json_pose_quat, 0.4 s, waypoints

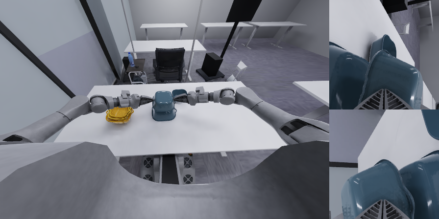R 401 -51 173, 36 84 -41, -7 -42 -91, 0. L 389 124 178, 49 -77 -41, 14 -39 91, 0. Base. Head 0 51. Camera -113 25 672, 63 0 -77, 0 -100 -1
{"right": {"position": [0.401, -0.051, 0.173], "rotation": [0.525, -0.830, 0.130, -0.135], "gripper": 0.000}, "left": {"position": [0.389, 0.124, 0.178], "rotation": [0.515, 0.815, 0.196, 0.178], "gripper": 0.000}, "base": [0.000, 0.000, 0.000], "head": [0.000, 0.884]}

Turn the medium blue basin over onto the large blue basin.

{"right": {"position": [0.414, -0.050, 0.154], "rotation": [0.503, -0.842, 0.164, -0.105]}, "left": {"position": [0.400, 0.122, 0.159], "rotation": [0.500, 0.821, 0.233, 0.146]}, "head": [0.000, 0.881]}
